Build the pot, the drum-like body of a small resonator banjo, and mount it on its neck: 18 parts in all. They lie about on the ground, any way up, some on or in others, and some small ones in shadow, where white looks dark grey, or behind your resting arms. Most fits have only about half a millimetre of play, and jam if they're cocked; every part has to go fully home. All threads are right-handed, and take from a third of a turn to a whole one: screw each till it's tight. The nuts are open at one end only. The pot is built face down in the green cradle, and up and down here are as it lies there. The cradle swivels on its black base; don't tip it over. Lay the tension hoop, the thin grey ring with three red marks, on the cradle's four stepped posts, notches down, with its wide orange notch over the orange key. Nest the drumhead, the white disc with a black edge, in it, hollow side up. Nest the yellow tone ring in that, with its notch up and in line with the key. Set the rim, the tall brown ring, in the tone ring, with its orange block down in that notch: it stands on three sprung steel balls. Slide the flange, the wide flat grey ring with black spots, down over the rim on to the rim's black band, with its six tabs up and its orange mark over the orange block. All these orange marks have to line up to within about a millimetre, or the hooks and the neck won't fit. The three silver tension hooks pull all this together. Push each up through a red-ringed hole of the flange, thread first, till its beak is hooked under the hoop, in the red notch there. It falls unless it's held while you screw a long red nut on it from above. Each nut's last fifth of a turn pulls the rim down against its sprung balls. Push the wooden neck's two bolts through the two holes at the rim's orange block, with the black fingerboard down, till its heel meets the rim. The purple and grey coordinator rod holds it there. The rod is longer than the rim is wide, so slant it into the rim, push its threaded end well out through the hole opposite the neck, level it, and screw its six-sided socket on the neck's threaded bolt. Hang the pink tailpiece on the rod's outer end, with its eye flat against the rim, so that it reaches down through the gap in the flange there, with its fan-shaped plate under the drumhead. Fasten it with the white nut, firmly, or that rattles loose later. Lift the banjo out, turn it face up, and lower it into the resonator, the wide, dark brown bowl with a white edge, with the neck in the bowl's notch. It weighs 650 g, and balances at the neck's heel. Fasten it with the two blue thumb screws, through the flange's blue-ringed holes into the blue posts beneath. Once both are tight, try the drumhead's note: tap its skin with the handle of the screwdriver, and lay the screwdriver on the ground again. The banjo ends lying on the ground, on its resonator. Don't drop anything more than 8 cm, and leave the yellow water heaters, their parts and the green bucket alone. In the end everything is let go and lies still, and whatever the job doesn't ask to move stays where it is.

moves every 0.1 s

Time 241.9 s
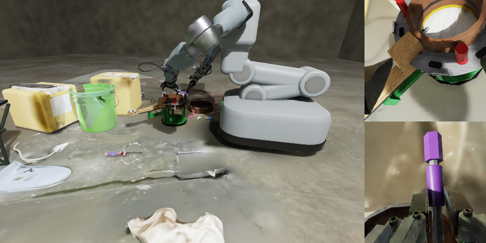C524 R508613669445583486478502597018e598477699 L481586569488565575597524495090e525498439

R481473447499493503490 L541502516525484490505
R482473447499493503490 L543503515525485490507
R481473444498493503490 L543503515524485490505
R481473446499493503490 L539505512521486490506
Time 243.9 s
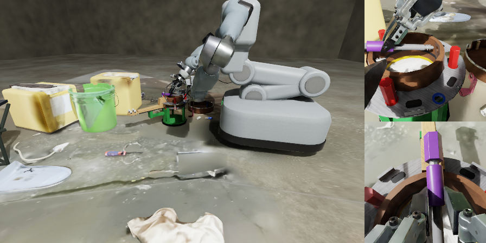C524 R476596589445573460441500581018e562502688 L502586578470526592595500531100e538511438

R501507501
hold
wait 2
R502500500500499499490
R504501501
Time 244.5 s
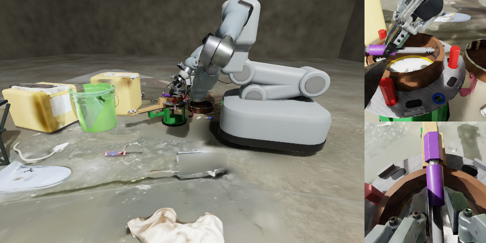C524 R476598589446574460441500580018e562503688 L502586578470526592595500531100e538511438

R504502503501499499490
R505502504
R505501503
R505501504
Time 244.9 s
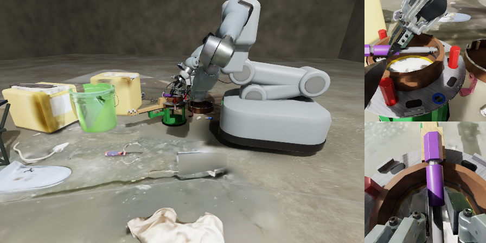C524 R478598590447575460440500580018e563502688 L502586578470526592595500531100e538511438

R504501502
R502500501
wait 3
R503501501
R504501502
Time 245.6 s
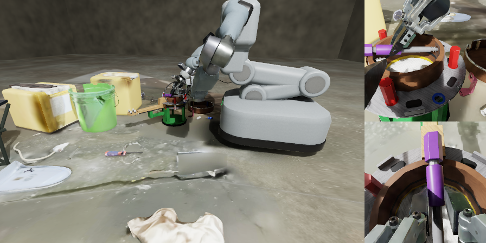C524 R478598591447575460440500580018e563502689 L502586578470526592595500531100e538511438

R505501503
R505501503
R505502503
R506503503
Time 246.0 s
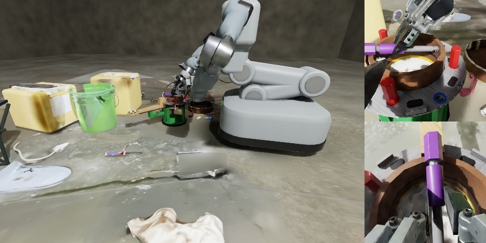C524 R479598592446574460440500580018e565501689 L502586578470526592595500531100e538511438

R505503503
R504503502
R504503502
R504503502
R504503502
R504503502
R504504502
R503504502
R503504502
R503504502
R503504502
R503504502
R503503502
R501503500
R498502498
R496501497
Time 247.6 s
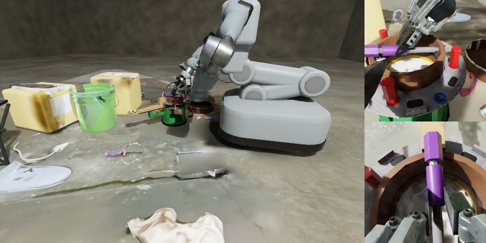C524 R480599592447575460440500580018e565501690 L502586578470526592595500531100e538511438

R492497495
R493496496
R495496497
R496496498
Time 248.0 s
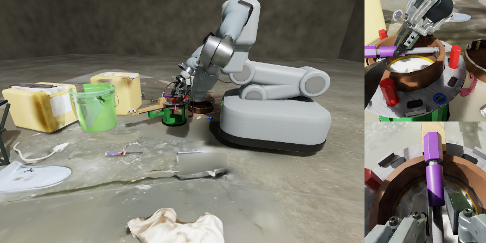C524 R480599591447575460440500580018e564502689 L502586578470526592595500531100e538511438

R496496498
R496496498
R496496498
R496497498
R497497499
R497498500
R497498500
R498498500
R498498499
R498498499
R498498499
R498498500
R498498500
R498498499
R498498499
R498498500
R499498500
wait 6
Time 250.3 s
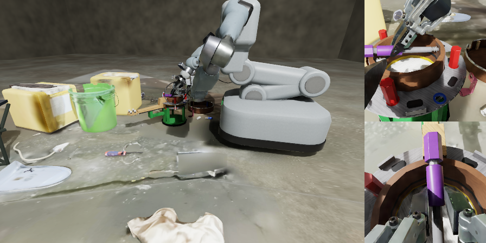C524 R479598591447575460440500580018e564502689 L502586578470526592595500531100e538511438

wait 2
R499501500499500500490
R500501500498500500490
hold
R501502501
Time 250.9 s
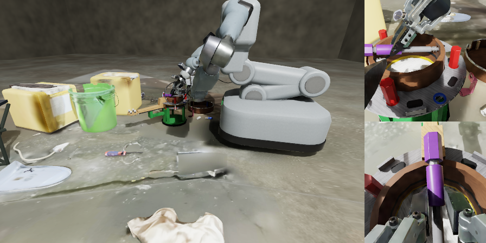C524 R479598591447574459440501580018e564502689 L502586578470526592595500531100e538511438

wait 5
R501501501
R503501502
R504502503
R505502502
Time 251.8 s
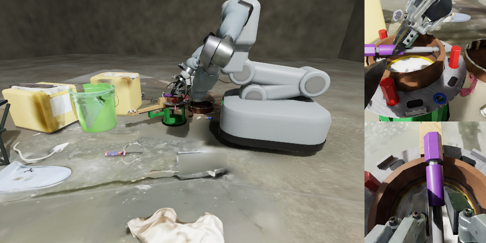C524 R479599591447574459440501580018e565501689 L502586578470526592595500531100e538511438

R505502502
R506502503
R505502503
R504502502
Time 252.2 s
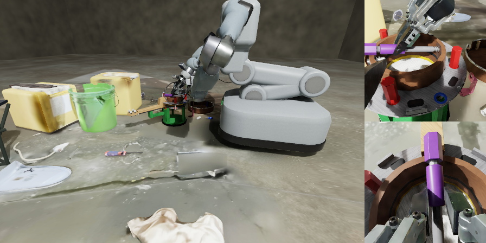C524 R480598592446573458440501580018e565501690 L502586578470526592595500531100e538511438

R504503502
R504503502
R504503502
R503503502
R503503502
R503503502
R503503502
R503503502
R503503502
R503503502
R503503502
R501502500
R499502498
R497501497
R494499496
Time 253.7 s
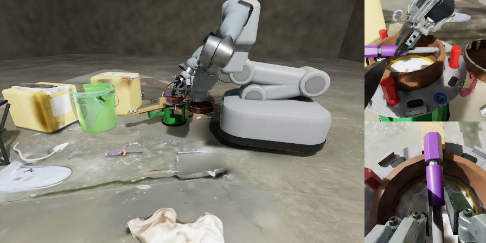C524 R480599591447574459440502580018e565501690 L502586578470526592595500531100e538511438

R494498496
R496498498
R497498499
R497498499
R497499499
R497499499
R498499499
R498499499
R498499499
R498499499
R498499499
hold
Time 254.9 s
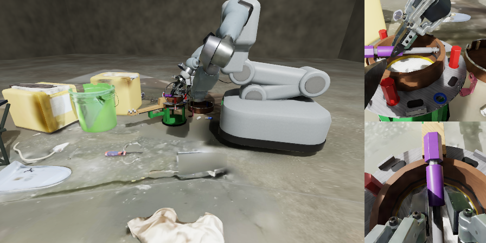C524 R479599591447574459440502580018e564502689 L502586578470526592595500531100e538511438

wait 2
R501500501
R503500502
R504500503
R505501503
R506501502
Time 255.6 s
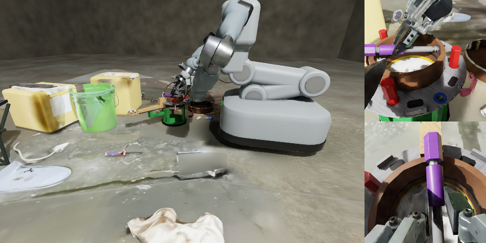C524 R479598592447574459440501580018e565501689 L502586578470526592595500531100e538511438

R507502502
R505502502
R505503502
R505503502
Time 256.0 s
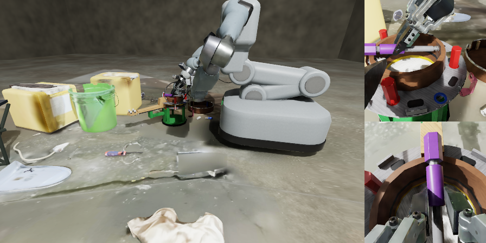C524 R479598592446573459440501580018e565501690 L502586578470526592595500531100e538511438

R505503502
R504503501
R504503501
R503503501
R503503501
R504503501
R504503501
R503503501
R503503501
R503503501
R503503501
R501503499
R499502498
R497501496
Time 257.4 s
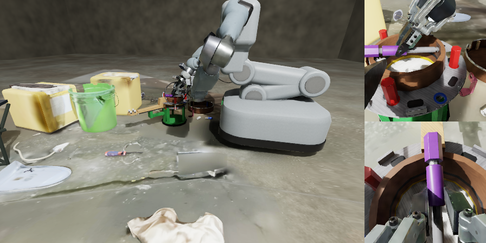C524 R480599592447574459440502580018e565501690 L502586578470526592595500531100e538511438

R493497494
R494497495
R495497497
R496497498
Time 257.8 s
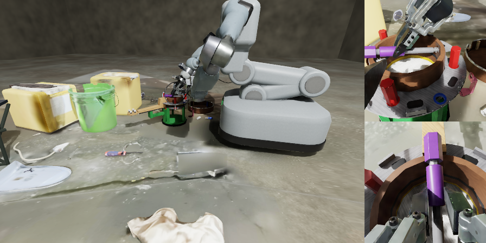C524 R480599591447574459440502580018e564502689 L502586578470526592595500531100e538511438

R496497498
R497498499
R498499499
R498499499
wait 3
R499499501
R499499502499500501490
R499499501
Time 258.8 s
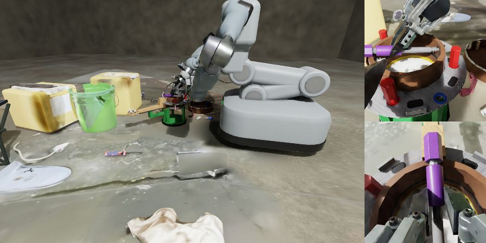C524 R478598591447574458440502580018e564502689 L502586578470526592595500531100e538511438

hold
hold
hold
R502500501
R504501502
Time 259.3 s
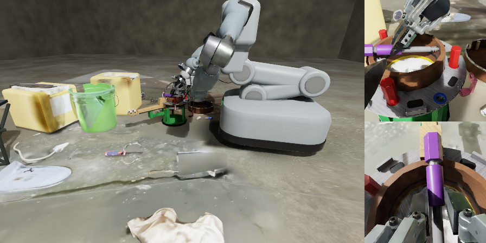C524 R478598591446573458440502580018e564502689 L502586578470526592595500531100e538511438

R505501503
R505501502
R505501503
R506503504
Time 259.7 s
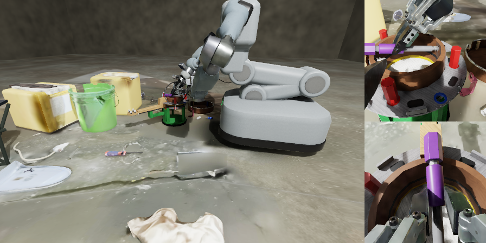C524 R479598592446573458440502580018e565501690 L502586578470526592595500531100e538511438

R506503503
R505503502
R505503503
R504504503
R504504503
R504504502
R504504502
R504504502
R505504502
R505504502
R504504502
R504504502
R504504502
R502503501
R500502499
R498502498
